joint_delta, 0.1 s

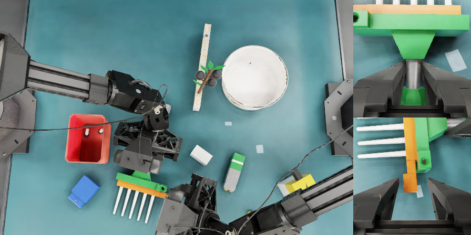R joints 35 29 6 -49 44 85, -200 18 54, 27 58 -77, 94 -32 9, 35. L joints 0 26 15 -35 63 123, -109 84 20, -51 15 -85, 26 97 2, 15. Camera -158 7 791, 20 0 -98, 1 -100 0

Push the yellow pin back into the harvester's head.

R492468473663555371501 L500500500500500500491
